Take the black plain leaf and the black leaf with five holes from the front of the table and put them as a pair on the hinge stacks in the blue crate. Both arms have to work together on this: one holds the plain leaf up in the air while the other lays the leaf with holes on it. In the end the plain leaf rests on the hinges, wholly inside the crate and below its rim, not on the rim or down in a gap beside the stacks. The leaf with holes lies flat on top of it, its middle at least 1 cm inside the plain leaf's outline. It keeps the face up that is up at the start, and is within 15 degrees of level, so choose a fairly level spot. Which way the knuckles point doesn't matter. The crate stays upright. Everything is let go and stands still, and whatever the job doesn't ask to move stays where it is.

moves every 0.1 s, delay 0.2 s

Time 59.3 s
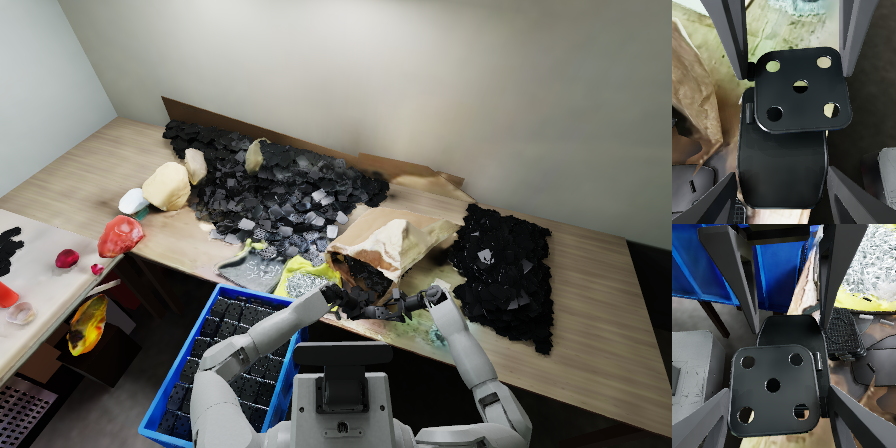C549 R554806402419559500504505600059e623776296 L540810404572570500497503400055e415773337

R501490507503500501490
R501490507
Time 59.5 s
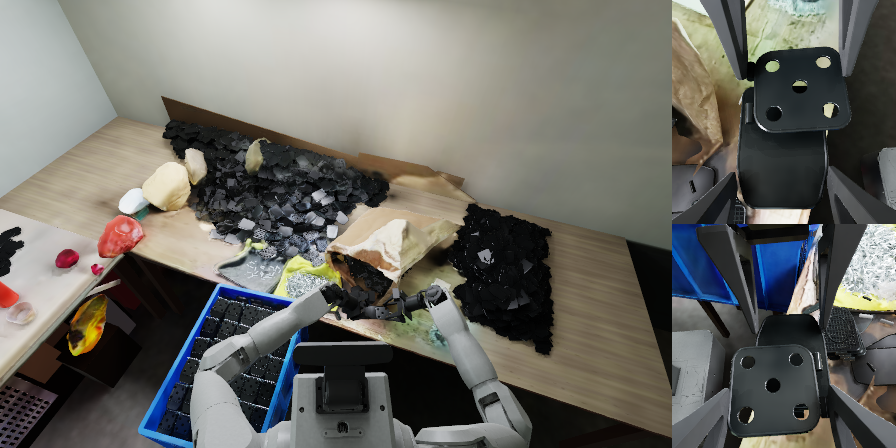C549 R554806402419559500504505600059e623776296 L540810404572570500497503400055e415773337

R501490507503501501490
R501490507
R501491506
R501490507
R501490507
R500493504
R500495503
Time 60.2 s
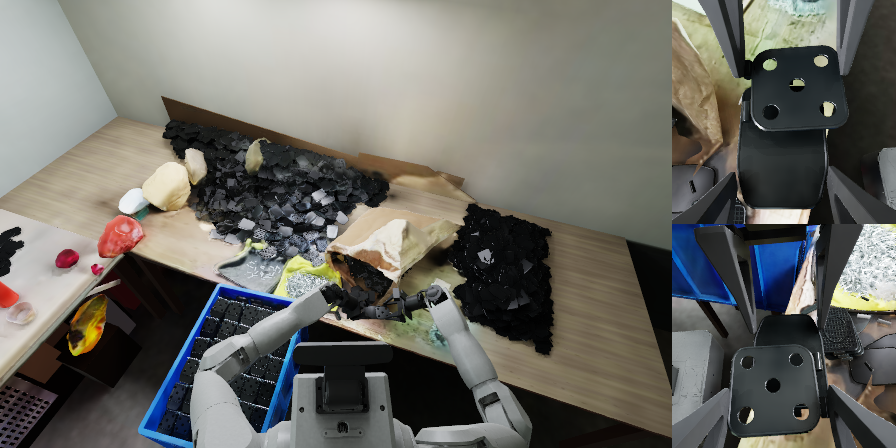C549 R554806402419559501505505600059e623776296 L540810404572570500497503400055e415773337

R500497502
R500498502
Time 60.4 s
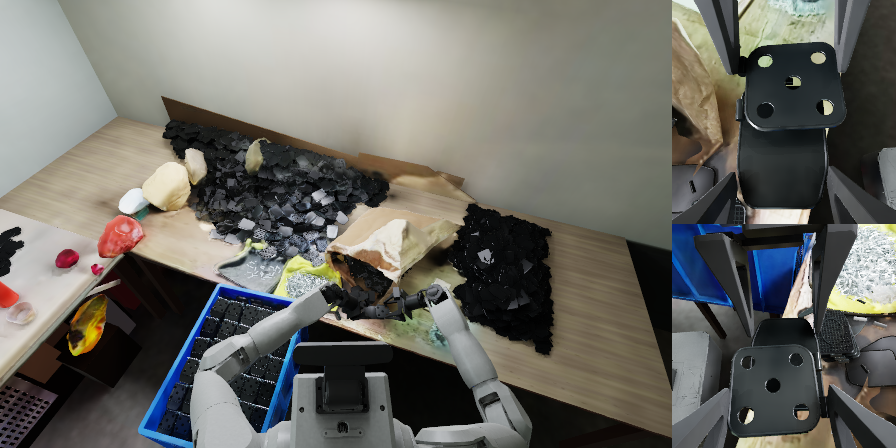C549 R554805403419558502505504600059e623776297 L540810404572570500497503400055e415773337

R500498502
hold
hold
